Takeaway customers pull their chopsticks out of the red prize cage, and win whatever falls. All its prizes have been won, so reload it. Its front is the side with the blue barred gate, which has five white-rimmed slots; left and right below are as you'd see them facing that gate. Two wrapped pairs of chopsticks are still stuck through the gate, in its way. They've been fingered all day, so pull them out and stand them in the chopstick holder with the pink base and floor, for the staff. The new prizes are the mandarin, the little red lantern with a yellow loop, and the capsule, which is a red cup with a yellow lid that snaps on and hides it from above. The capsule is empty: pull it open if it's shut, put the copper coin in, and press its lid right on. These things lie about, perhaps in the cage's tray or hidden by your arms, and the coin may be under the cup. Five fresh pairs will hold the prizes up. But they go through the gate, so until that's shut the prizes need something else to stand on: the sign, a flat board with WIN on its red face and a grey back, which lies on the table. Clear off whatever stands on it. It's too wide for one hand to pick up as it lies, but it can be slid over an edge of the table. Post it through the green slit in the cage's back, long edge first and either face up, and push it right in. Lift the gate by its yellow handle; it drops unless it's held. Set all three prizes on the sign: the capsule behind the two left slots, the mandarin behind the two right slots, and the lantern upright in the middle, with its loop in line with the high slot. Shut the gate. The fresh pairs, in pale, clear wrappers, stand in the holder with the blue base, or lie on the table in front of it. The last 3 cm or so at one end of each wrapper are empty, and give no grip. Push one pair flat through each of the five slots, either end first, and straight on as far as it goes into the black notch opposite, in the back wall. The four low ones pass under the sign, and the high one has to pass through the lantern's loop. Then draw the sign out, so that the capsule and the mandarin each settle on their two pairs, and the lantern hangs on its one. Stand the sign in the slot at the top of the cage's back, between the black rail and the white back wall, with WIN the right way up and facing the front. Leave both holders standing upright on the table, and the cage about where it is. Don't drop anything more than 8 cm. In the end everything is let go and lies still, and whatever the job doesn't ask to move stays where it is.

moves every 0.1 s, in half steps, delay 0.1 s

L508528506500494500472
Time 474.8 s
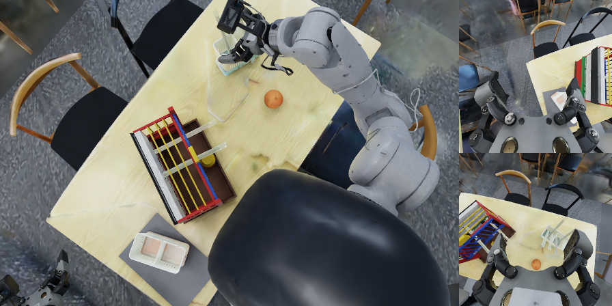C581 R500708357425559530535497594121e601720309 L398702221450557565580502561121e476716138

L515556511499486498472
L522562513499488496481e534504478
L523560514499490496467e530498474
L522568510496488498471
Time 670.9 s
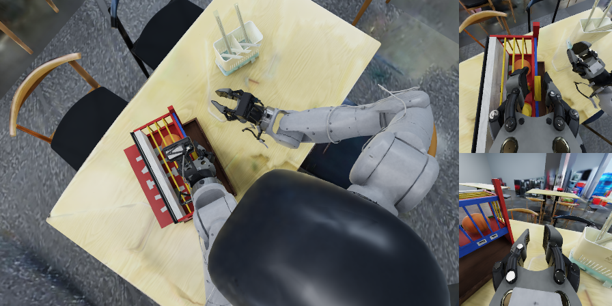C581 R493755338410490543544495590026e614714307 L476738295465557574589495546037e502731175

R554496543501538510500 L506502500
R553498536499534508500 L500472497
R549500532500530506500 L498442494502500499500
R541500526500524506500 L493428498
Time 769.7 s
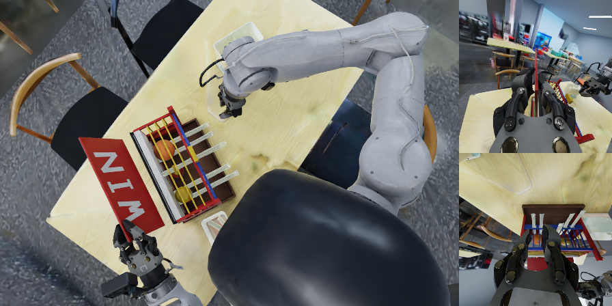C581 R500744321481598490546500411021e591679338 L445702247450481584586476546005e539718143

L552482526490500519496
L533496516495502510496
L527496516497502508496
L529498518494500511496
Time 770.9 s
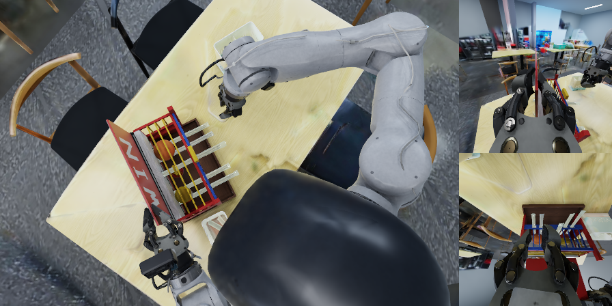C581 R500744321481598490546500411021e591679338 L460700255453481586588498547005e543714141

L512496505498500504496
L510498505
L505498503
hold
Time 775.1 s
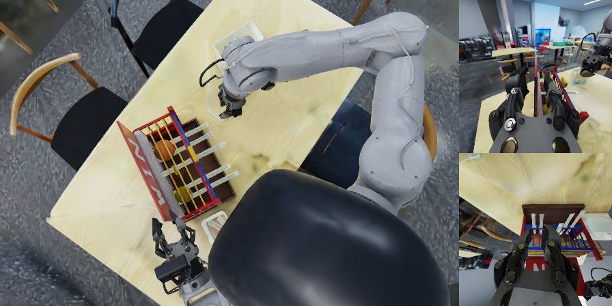C581 R500744321481598490546500411021e591679338 L465710249454482587589501546029e544708134

L512502477
L512504477
L510504481
L508502485
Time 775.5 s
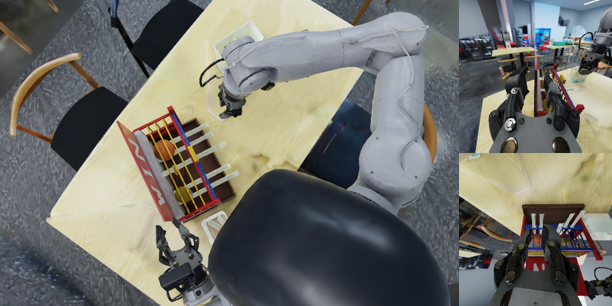C581 R500744321481598490546500411021e591679338 L467711245454482587589501546029e546704131

L507502486
L505502488
L506502489
L506502489
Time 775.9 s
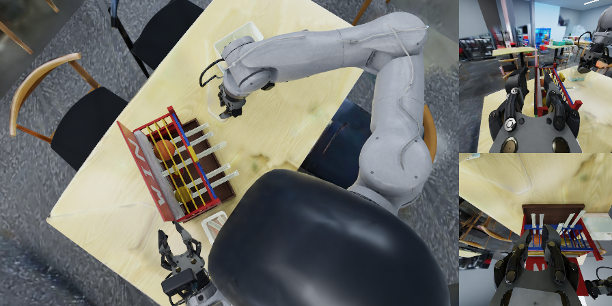C581 R500744321481598490546500411021e591679338 L468711243454482587589501547029e547702129

L503502492
L502500496
hold
hold
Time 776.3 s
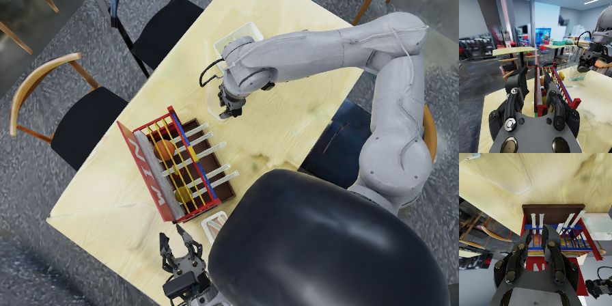C581 R500744321481598490546500411021e591679338 L468711242454482587589501547029e547701128

hold
hold
hold
hold
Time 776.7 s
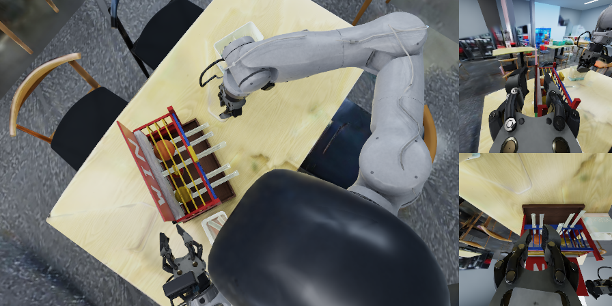C581 R500744321481598490546500411021e591679338 L469711242454482587589501547029e547701128

hold
hold
hold
hold
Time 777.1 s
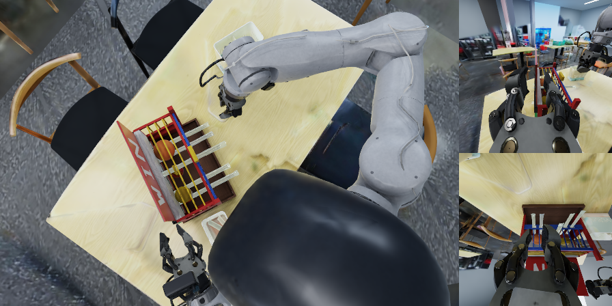C581 R500744321481598490546500411021e591679338 L469711242454482587588501547029e547701128

hold
hold
hold
hold
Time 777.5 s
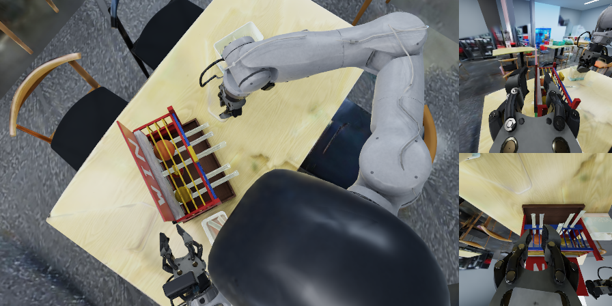C581 R500744321481598490546500411021e591679338 L469711242454482587588501547029e547701128

done
